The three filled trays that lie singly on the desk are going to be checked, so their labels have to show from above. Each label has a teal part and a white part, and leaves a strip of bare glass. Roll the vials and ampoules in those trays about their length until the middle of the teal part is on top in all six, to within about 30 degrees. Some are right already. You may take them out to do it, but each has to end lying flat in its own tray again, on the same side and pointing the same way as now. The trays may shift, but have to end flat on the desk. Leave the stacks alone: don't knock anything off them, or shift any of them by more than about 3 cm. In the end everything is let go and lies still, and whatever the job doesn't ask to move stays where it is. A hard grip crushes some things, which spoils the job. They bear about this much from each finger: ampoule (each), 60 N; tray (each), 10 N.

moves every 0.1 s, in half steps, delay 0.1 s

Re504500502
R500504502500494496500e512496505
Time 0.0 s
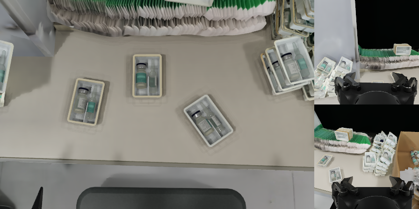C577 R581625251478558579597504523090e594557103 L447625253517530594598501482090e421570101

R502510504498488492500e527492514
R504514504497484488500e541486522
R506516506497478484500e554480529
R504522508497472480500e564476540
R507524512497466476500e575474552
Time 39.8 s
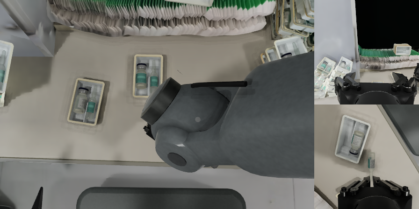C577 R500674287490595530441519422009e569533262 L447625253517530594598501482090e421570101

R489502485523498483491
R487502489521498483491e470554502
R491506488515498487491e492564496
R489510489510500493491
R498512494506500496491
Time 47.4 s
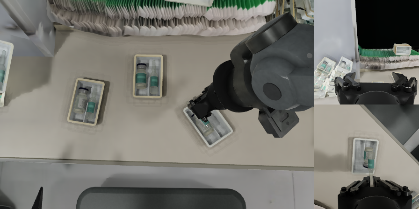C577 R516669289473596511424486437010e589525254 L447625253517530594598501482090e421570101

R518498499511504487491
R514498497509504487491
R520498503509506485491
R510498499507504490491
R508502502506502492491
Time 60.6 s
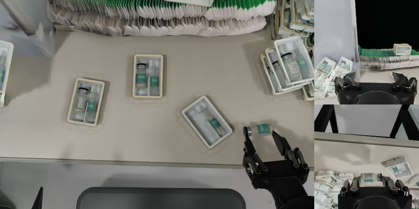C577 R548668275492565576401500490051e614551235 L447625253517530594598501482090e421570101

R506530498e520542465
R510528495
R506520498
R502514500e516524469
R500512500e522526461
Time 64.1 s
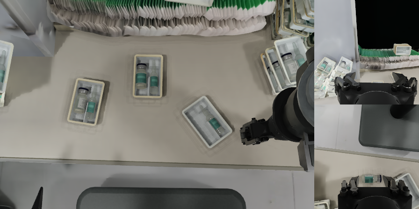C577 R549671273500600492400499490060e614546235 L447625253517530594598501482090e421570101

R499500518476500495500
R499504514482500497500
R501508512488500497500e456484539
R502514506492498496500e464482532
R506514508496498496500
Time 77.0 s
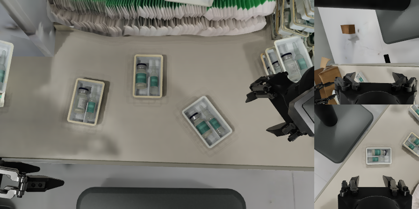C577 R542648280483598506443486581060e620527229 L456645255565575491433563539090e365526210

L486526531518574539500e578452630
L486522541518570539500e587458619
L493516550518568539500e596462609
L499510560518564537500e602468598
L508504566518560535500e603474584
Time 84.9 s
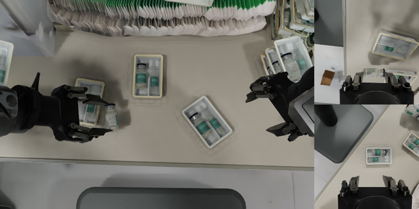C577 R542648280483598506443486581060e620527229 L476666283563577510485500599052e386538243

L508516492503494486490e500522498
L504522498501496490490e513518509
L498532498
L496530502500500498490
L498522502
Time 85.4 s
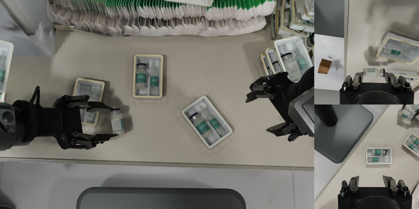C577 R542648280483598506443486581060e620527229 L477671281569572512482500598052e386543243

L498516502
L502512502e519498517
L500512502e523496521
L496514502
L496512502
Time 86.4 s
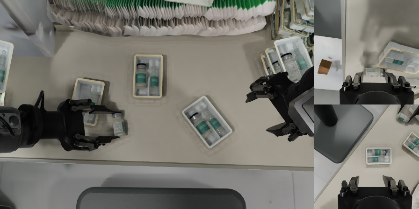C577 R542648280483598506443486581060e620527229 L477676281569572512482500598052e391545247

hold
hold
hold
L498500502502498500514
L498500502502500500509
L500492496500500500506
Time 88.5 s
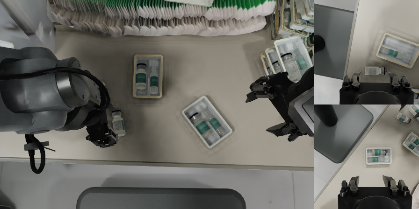C577 R542648280483598506443486581060e620527229 L477671281514599502481500598060e417524261

L500510504499500510500
L504514502
L502516502500500504500
L502512502
L502510502e496514500
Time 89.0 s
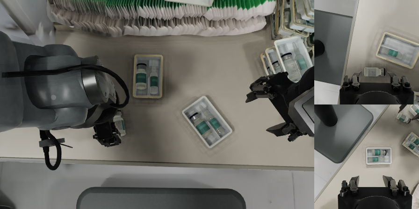C577 R542648280483598506443486581060e620527229 L477674282509600501481500598060e421526262

L500512502e494518500
L500512500
L500506502
hold
hold
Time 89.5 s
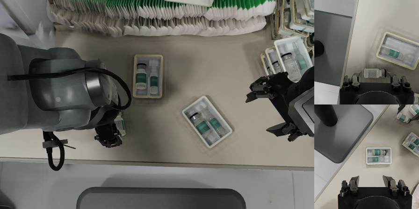C577 R542648280483598506443486581060e620527229 L477676282508600501481500598060e421528262

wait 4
L500500500500500500483
L500500500500500500483
L500494500500500500488
L500486500500500500492
L500482500502500492492
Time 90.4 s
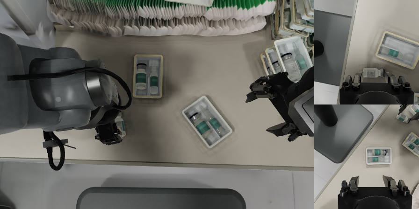C577 R542648280483598506443486581060e620527229 L477675282508600502481500598052e419528262

L500482498503500484492
L496490496503500480490
L496496494503500478490
L494500494505500476490
L494502492504500474490
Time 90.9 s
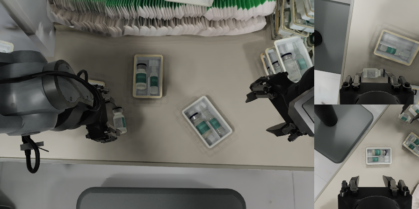C577 R542648280483598506443486581060e620527229 L478672283525597506482499598052e410527258

L494504492502500472490
L494504492502500472490
L492504496503498476490
L494504496503498480490
L496504498503500484490
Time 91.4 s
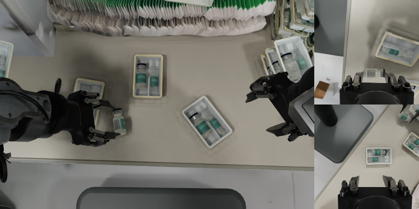C577 R542648280483598506443486581060e620527229 L478672282549587509482500598052e398533253

L494508496501500488490
L496512498500500492490
L496516498
L498514500502500498490
L502510500
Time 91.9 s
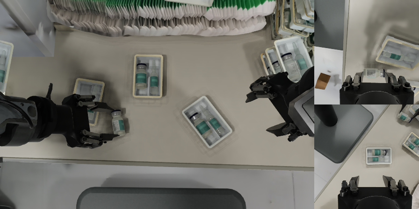C577 R542648280483598506443486581060e620527229 L477675282556582511482500598052e395537251

L502510498
L500506500
hold
hold
hold
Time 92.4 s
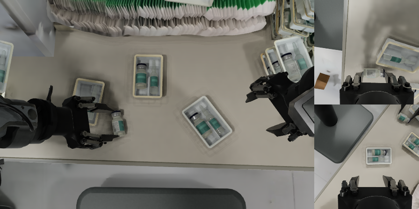C577 R542648280483598506443486581060e620527229 L477676282556582511482499598052e395538251

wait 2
L502498500500500500514
L502498500500500500509
L502490500498500500506
L500482500
L500476502498500506500
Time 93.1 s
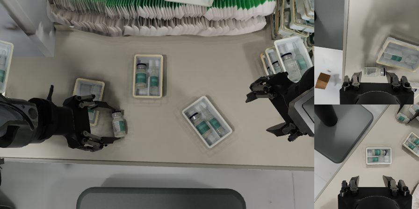C577 R542648280483598506443486581060e620527229 L477674282556582510482500598060e396537251

L498478500497500512500
L502482498497500520500
L502490496496500526500
L506494496494502528500
L504496500494500530500
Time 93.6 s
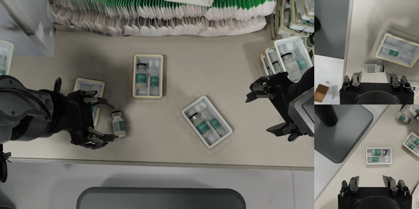C577 R542648280483598506443486581060e620527229 L477672281539592507482500598060e403529255

L506496502496500532500
L506496500496502532500
L506496500494502532500
L502498504494500532500
L504498506496500528500
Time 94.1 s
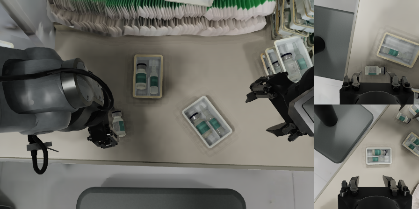C577 R542648280483598506443486581060e620527229 L477671281509600501482500598060e418525261

L502498506497500524500
L502502504497500518500
L502506504497500514500
L500512502499500510500e539502508
L500514502e530504504
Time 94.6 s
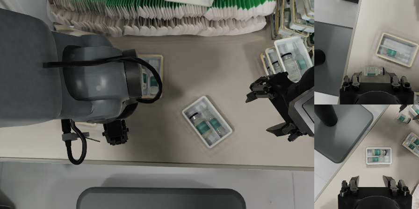C577 R542648280483598506443486581060e620527229 L478672282494600499482500598060e430525264

L494516500500500504500
L494510500
L496510500
L496514500
L496514498
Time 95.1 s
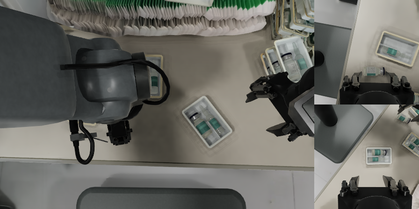C577 R542648280483598506443486581060e620527229 L478675282492600499482500598060e434526265

L496506500
L496502502
hold
hold
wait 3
L500500500500500500483
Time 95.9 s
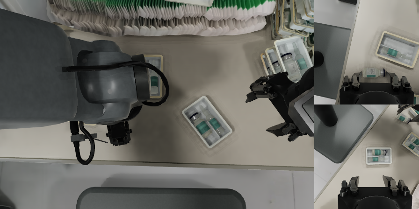C577 R542648280483598506443486581060e620527229 L477676282492600499482500598060e434527265

L500500500500500500483
L500492500500500500488
L500486500500500500492
L500482500500500492492
L498484498501498486492
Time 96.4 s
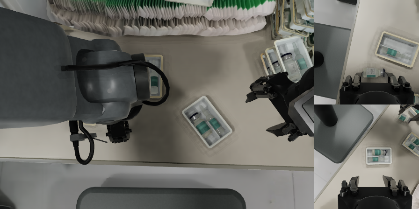C577 R542648280483598506443486581060e620527229 L478675282493600499482500598052e433526264

L496488500505498478490
L498494496504500472490
L492498494504500470490
L494498494506500468490
L494500494506498468490
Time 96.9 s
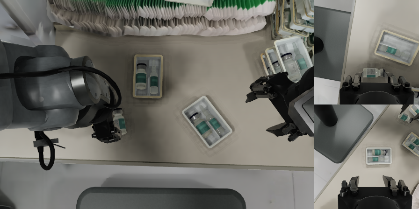C577 R542648280483598506443486581060e620527229 L478673282517598504483499598052e418525261

L494502494504498466490
L494502494504498466490
L492502496504498468490
L494502498506498468490
L492504500506498468490
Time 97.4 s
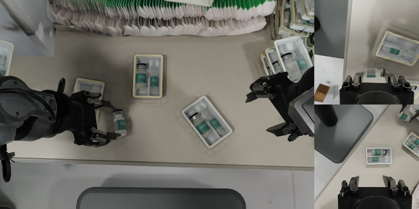C577 R542648280483598506443486581060e620527229 L478672282550586509482499598052e400532254

L490504499504498470490
L490504501504498474490
L494506502503498480490
L496506504503500486490
L498508506504500492490
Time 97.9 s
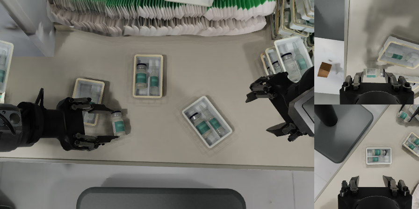C577 R542648280483598506443486581060e620527229 L477673281567574512482500598052e393540249

L496512504502498494490
L500512502
L498512504
L500508504
L502502504
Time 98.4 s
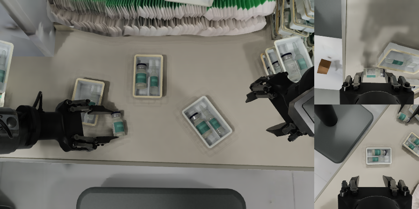C577 R542648280483598506443486581060e620527229 L477676281569571513482500598051e393544248

hold
L502498504
L502498504
L504498502
hold
hold
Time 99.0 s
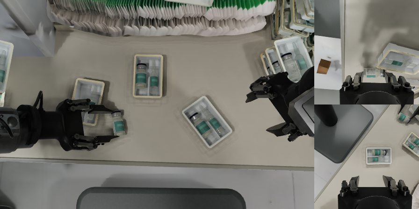C577 R542648280483598506443486581060e620527229 L477676282569571513482500598051e393544248

L500498500500500500514
L500498500500500500509
L500490500500500500506
L500482502
L496478500498500506500
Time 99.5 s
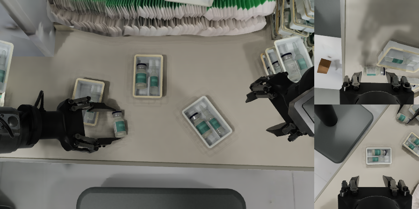C577 R542648280483598506443486581060e620527229 L478675282570571513482500598060e393543248

L496480498497500514500
L500482498495500522500
L502488498494500526500
L504492498494502530500
L502496498494502534500
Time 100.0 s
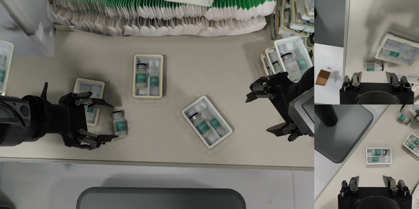C577 R542648280483598506443486581060e620527229 L477672282555583510481500598060e396534251

L506496498494502534500
L504496498494500534500
L506496500494500532500
L506496502494502532500
L504496504496502534500
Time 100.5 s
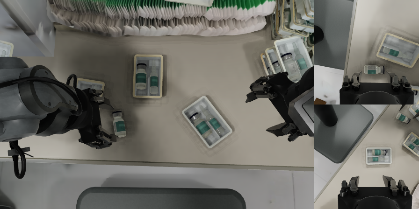C577 R542648280483598506443486581060e620527229 L477672281523597503481501598060e412525259

L504496508496502534500
L504496506496502530500
L502496508496500526500
L500502506497500520500
L502506506499500516500
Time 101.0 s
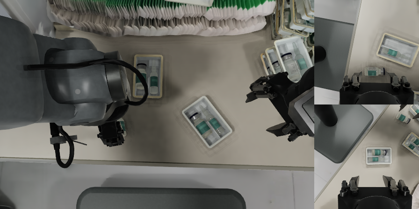C577 R542648280483598506443486581060e620527229 L477671282497600499482500598060e428523263

L498512502499500510500
L502514504498500504500
L496516502498498504500
L496512500
L496510500
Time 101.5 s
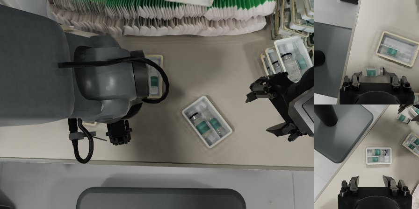C577 R542648280483598506443486581060e620527229 L478674282492600498482500598060e434526265

L496512502
L494512502
L496508500
L496502500
hold
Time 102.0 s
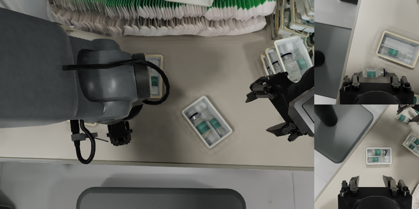C577 R542648280483598506443486581060e620527229 L478676282492600498481500598060e435527265

hold
L498500502500500502483
L498500502500500502483
L498490500500500500489
L498478500500500500492
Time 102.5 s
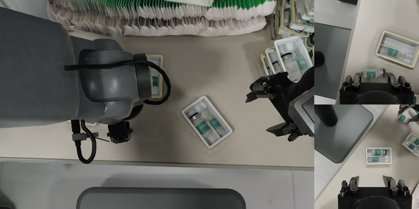C577 R542648280483598506443486581060e620527229 L478676282491600498482500598051e434527265

L498468500502500494492
L500462500503500488492
L482464509503508484490
L467468520503518482490
L447482527501520482490
